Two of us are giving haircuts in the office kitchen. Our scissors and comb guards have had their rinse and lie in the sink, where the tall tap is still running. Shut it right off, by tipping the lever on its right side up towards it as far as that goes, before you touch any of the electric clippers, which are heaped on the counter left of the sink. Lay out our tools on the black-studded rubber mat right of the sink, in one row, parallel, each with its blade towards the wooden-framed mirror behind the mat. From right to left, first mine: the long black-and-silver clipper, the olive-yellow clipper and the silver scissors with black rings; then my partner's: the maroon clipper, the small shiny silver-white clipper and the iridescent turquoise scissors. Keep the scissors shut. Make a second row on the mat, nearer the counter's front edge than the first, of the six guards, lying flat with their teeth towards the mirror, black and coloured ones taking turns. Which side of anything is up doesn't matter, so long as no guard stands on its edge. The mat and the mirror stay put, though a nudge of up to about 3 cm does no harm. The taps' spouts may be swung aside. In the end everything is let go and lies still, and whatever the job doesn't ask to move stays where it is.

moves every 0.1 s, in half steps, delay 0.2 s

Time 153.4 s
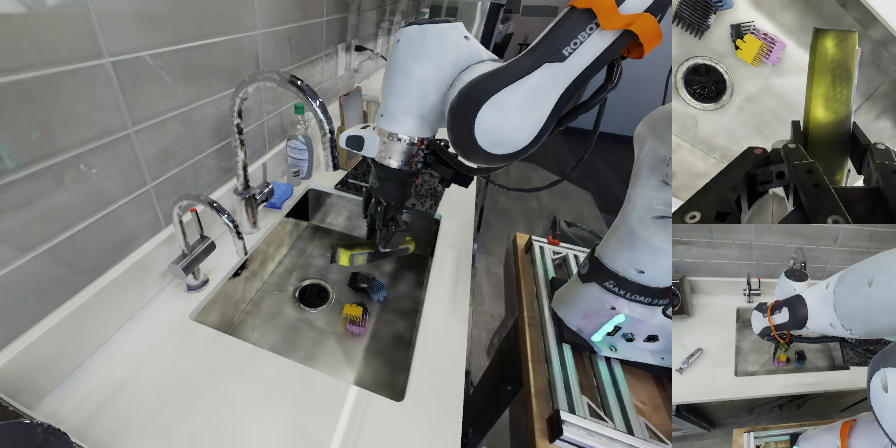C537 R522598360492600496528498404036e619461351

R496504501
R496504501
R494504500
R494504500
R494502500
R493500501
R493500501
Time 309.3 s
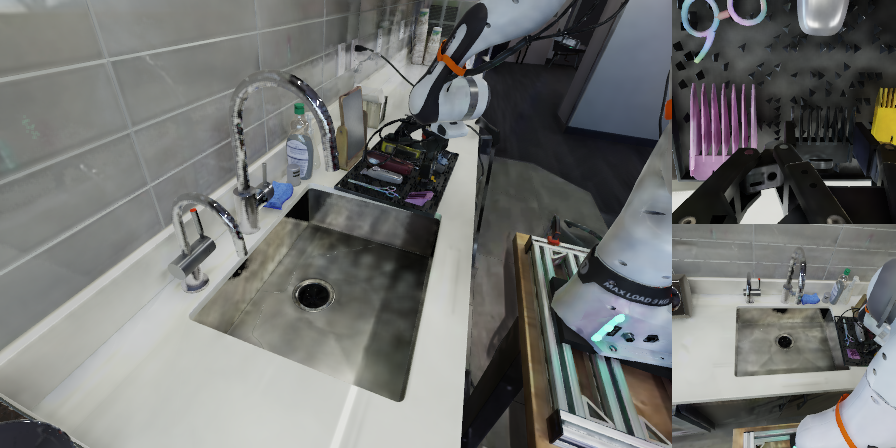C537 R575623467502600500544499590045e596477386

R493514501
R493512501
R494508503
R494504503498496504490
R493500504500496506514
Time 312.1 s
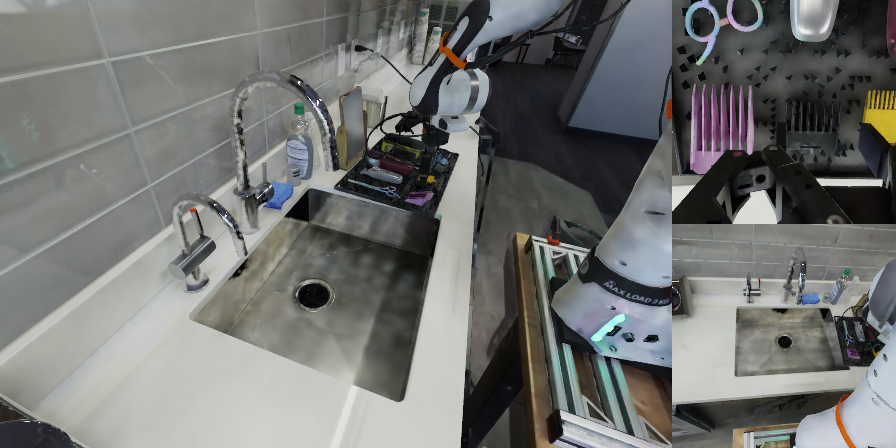C537 R575618469500600499543500590057e599475384

R528396431
R521432441
R512462455
R505486468
R503498477
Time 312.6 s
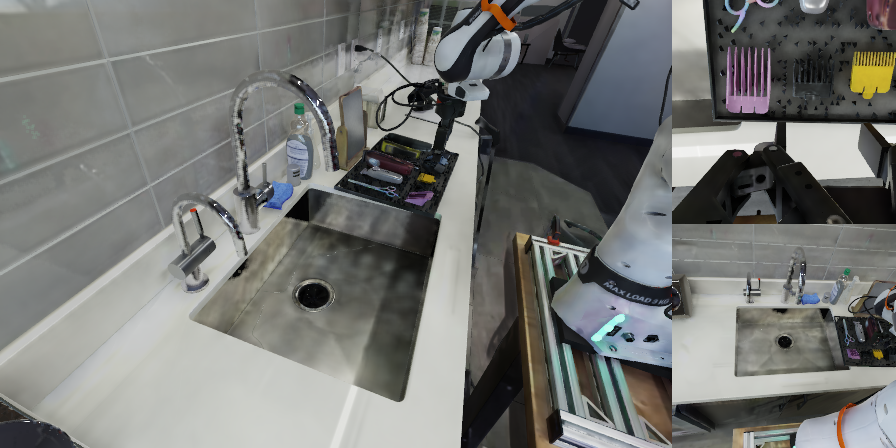C537 R578598463500600499543501590057e614465373

R502502484
R500500489
R499496496
R500496503
R501496504
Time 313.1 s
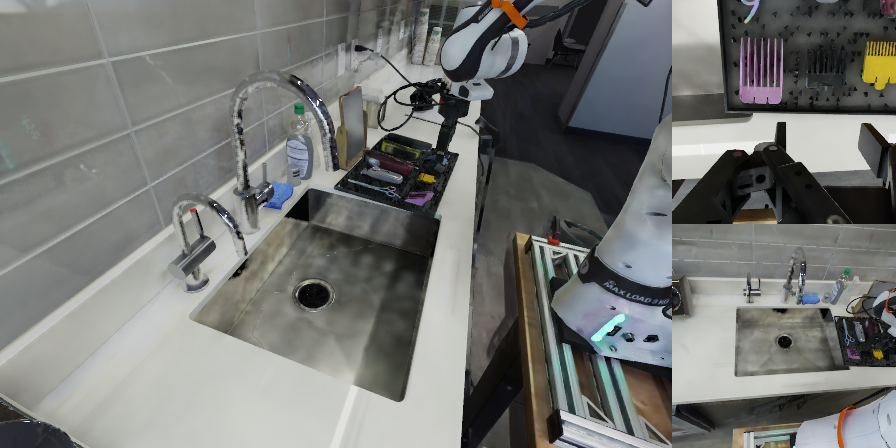C537 R579598459501600498544501590057e617464371

R501498504
hold
hold
hold
hold
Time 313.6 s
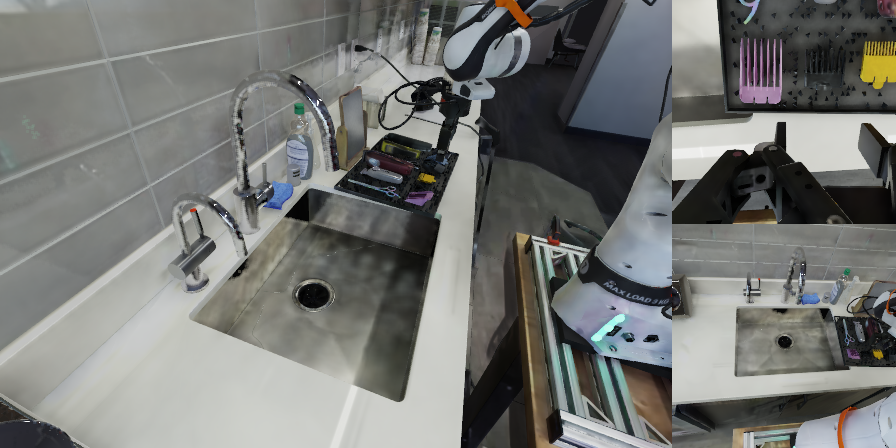C537 R579597460500600500544500590057e618464370

hold
hold
hold
hold
hold
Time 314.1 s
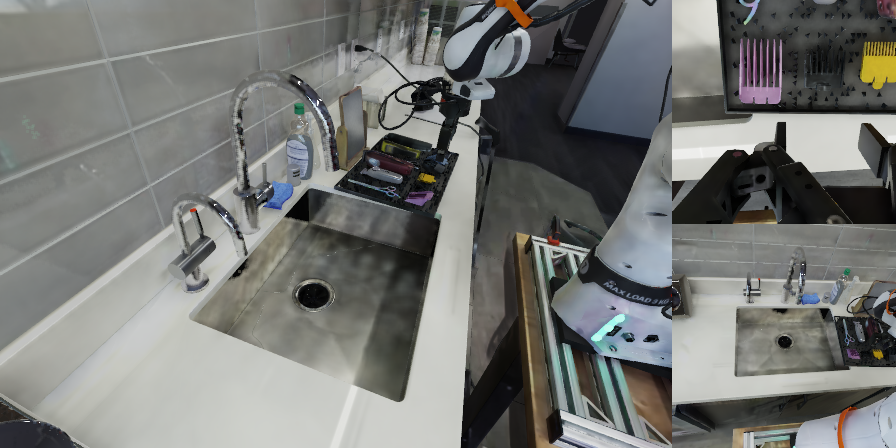C537 R579597460500600500544500590057e618464370

hold
hold
hold
hold
hold
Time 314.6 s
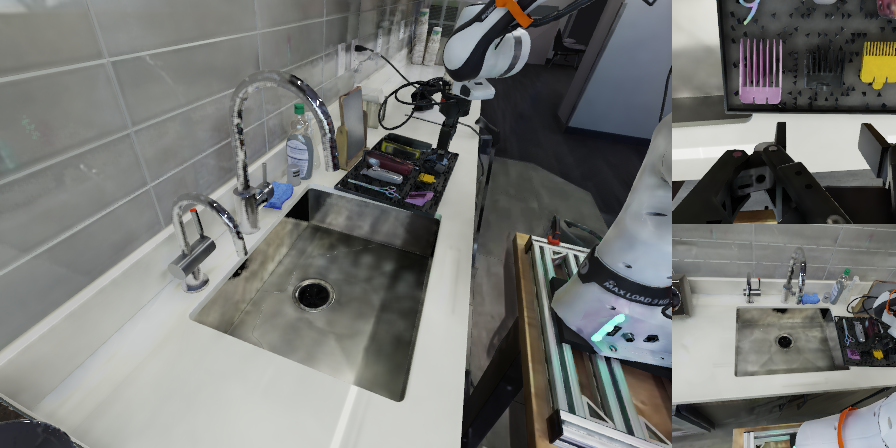C537 R579597460500600500544500590057e618464370

done
